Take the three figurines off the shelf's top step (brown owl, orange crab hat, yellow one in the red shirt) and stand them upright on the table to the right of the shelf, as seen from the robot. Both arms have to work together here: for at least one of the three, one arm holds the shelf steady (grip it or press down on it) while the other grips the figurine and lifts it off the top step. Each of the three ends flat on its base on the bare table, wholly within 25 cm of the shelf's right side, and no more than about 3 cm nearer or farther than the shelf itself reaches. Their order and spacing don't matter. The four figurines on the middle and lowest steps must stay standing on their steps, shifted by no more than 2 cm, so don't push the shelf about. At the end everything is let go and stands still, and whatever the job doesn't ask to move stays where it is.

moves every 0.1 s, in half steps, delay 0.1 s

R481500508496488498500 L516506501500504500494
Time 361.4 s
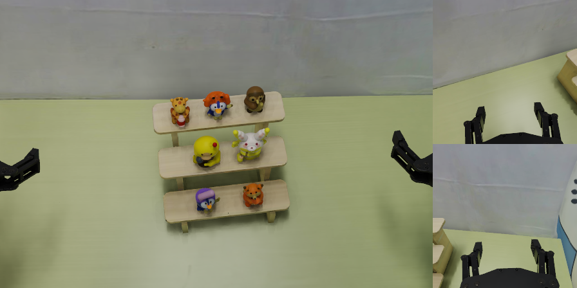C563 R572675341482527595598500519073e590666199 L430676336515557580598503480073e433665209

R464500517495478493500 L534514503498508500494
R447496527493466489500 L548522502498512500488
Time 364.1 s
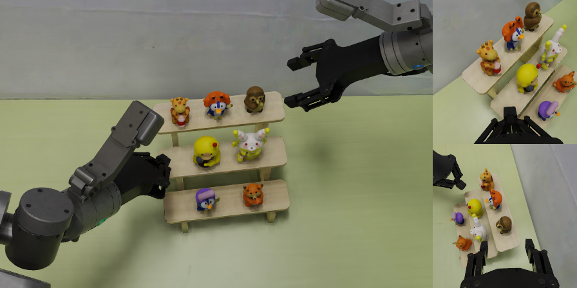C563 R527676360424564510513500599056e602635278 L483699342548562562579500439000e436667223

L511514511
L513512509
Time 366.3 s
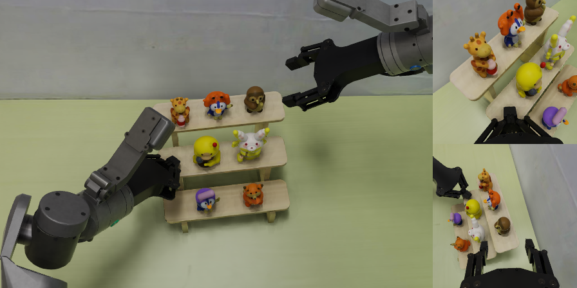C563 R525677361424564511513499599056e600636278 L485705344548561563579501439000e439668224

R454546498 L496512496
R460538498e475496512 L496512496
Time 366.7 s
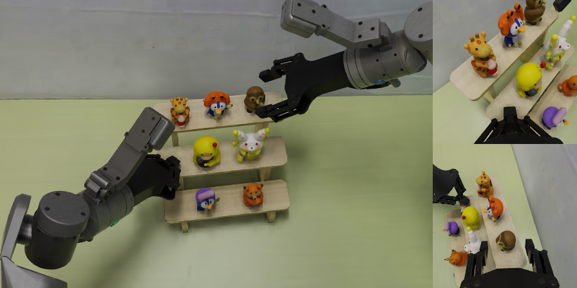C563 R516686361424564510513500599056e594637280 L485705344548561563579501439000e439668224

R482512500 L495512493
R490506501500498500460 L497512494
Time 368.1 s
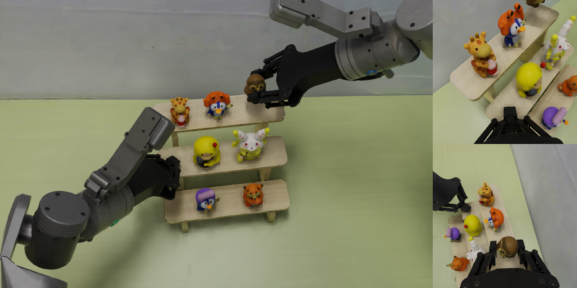C563 R514680361424564510513500599031e595635281 L485705344548561563579501439000e439668224

L497512494
L497512494
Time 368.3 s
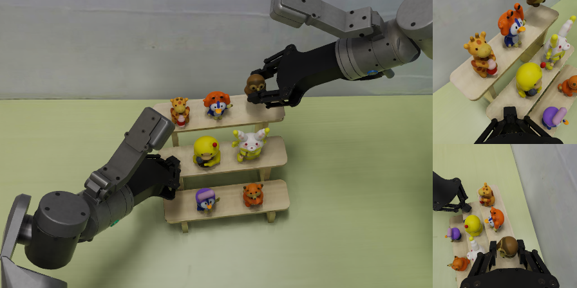C563 R514680361424564510513500599031e595634281 L485705344548561563579501439000e439668224

L497512494
L497512494
L497512494
R524500504500512500490 L497512494
R550502507500526500490 L497512494
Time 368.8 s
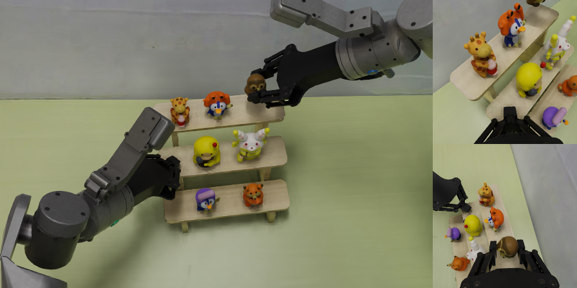C563 R515679362424564513516499599031e598635280 L485705344548561563579501439000e439668224

R578508507498540500490 L497512494
R590510506498548500490 L497512494
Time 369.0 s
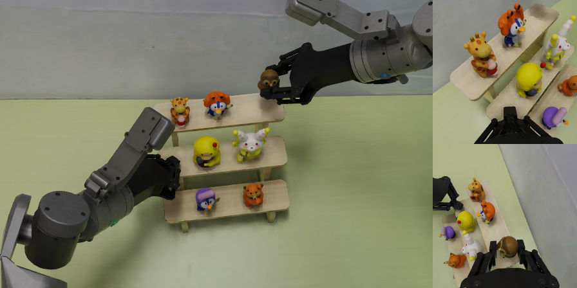C563 R523680363427564524530499595031e604638275 L485705344548561563579501439000e439668224

R582530503500548500490 L497512494
R566550500500544500490 L497512494
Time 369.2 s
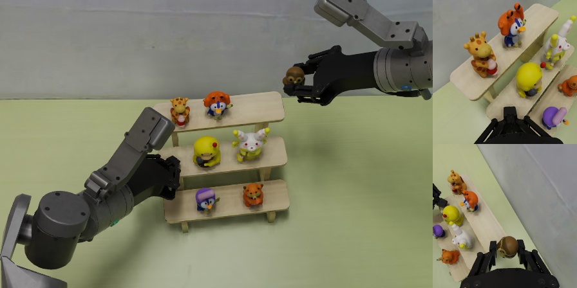C563 R530680365431564534543499590031e609641270 L485705344548561563579501439000e439668224

R541586494498542502490 L497512494
R523608494498540502490 L497512494
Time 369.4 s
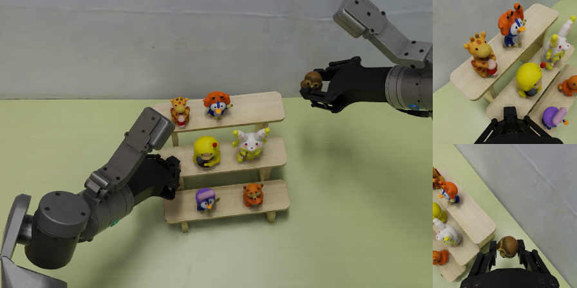C563 R538688366440564549561497579031e610648261 L485705344548561563579501439000e439668224

R507624489494538501490 L497512494
R507622491496538502490 L497512494
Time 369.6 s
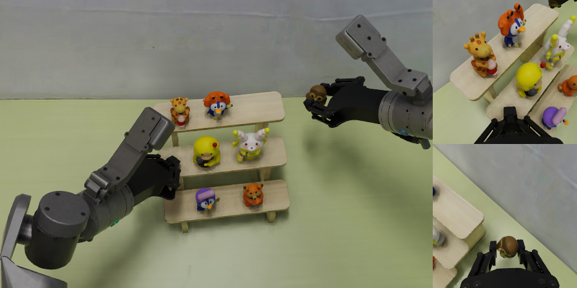C563 R540700366448564556572498570031e607654256 L485705344548561563579501439000e439668224

R505614490498528502490 L497512494
R503608490496520502490 L497512494
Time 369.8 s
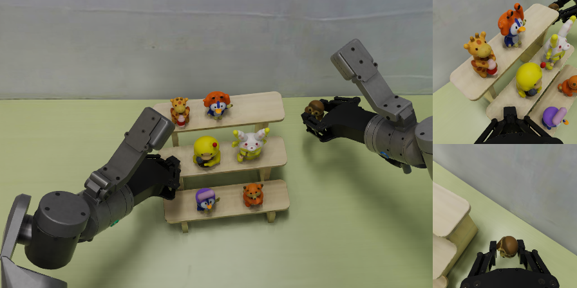C563 R540711366454564562579498561031e602658252 L485705344548561563579501439000e439668224

R503580494496510502490 L497512494
R499556494 L497512494
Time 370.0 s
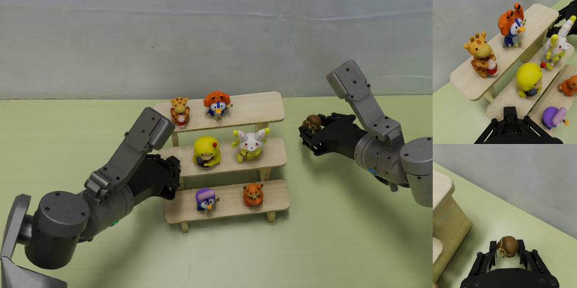C563 R541720366456564563582499558031e599660251 L485705344548561563579501439000e439668224

R498532498 L497512494
R496518498 L497512494
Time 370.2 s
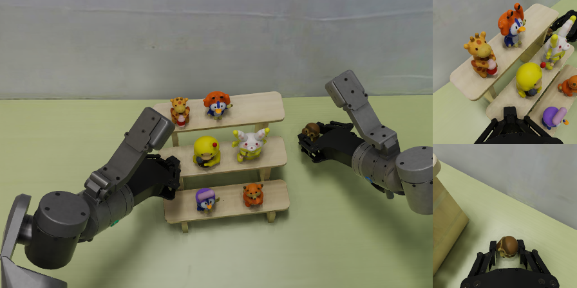C563 R541724365456565563582500557031e598661251 L485705344548561563579501439000e439668224

R496506500 L497512494
R496502498 L497512494
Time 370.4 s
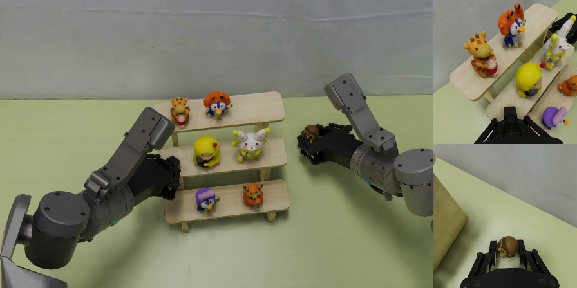C563 R541724366456564563582500557031e597661251 L485705344548561563579501439000e439668224

R496502498500500500526 L497512494
R496502498500500500526 L497512494
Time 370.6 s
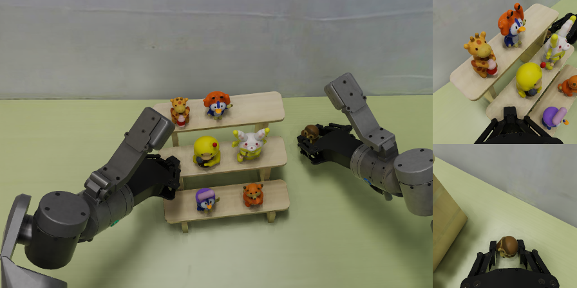C563 R541724366456564563582500557032e597661251 L485705344548561563579501439000e439668224

R496502498500500500522 L497512494
R496502498500500500505 L497512494
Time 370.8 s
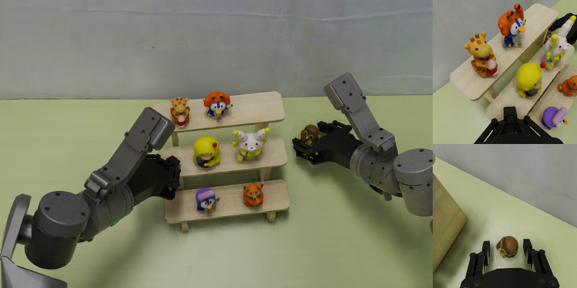C563 R541724365456564563582500557054e597661251 L485705344548561563579501439000e439668224

L497512494
L497512494
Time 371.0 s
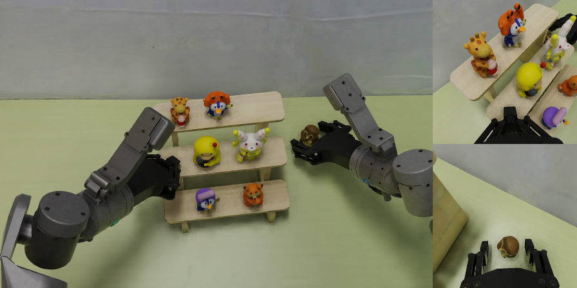C563 R540725365456564563582500557055e597661251 L485705344548561563579501439000e439668224

L497512494
L497512494
L497512494
L497512494
R504478496 L497512494
R507458491 L497512494
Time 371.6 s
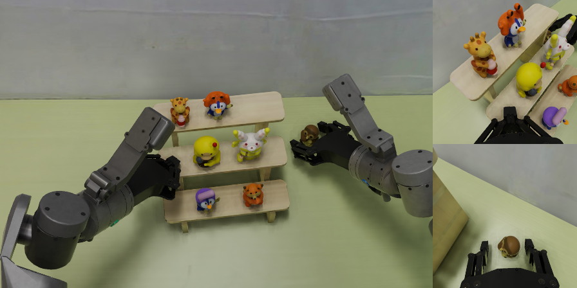C563 R540723365456565563582500558055e598661251 L485705344548561563579501439000e439668224

R509428491500496500500 L497512494
R505412488500492500500 L497512494
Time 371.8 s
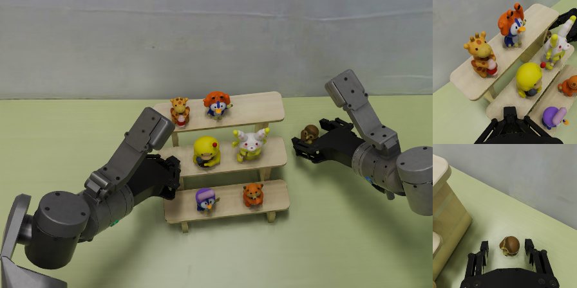C563 R541717363456565562581500558055e601660250 L485705344548561563579501439000e439668224

R497390494502486500500 L497512494
R490382495502480500500 L497512494
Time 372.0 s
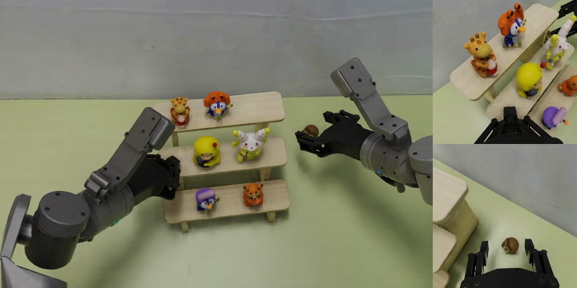C563 R540707362453565559578500562055e605658250 L485705344548561563579501439000e439668224

R488372499504478500500 L497512494
R488374499502478500500 L497512494
